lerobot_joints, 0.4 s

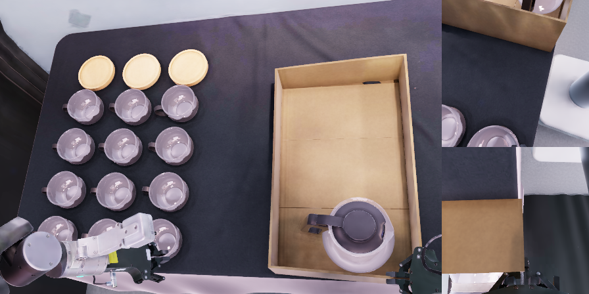R joints 47 70 -83 -119 -147 -16 -32, 247 -72 83, -1 71 -71, -100 -1 0, 3. L joints -65 95 107 -109 -34 5 -35, 246 338 50, 19 -46 -87, -93 -38 0, 5. Camera 160 -1 875, 34 28 -90, 13 -96 -25
{"right_j1.pos": 46.5, "right_j2.pos": 69.7, "right_j3.pos": -83.2, "right_j4.pos": -119.4, "right_j5.pos": -147.4, "right_j6.pos": -16.2, "right_j7.pos": -31.9, "right_grip.pos": 4, "left_j1.pos": -65.5, "left_j2.pos": 94.6, "left_j3.pos": 106.8, "left_j4.pos": -109.3, "left_j5.pos": -33.6, "left_j6.pos": 4.9, "left_j7.pos": -34.7, "left_grip.pos": 7}

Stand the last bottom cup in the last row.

{"right_j1.pos": 46.5, "right_j2.pos": 69.7, "right_j3.pos": -83.2, "right_j4.pos": -119.4, "right_j5.pos": -147.4, "right_j6.pos": -16.2, "right_j7.pos": -31.9, "right_grip.pos": 0, "left_j1.pos": -65.1, "left_j2.pos": 93.9, "left_j3.pos": 107.4, "left_j4.pos": -108.6, "left_j5.pos": -33.6, "left_j6.pos": 4.5, "left_j7.pos": -34.0, "left_grip.pos": 0}
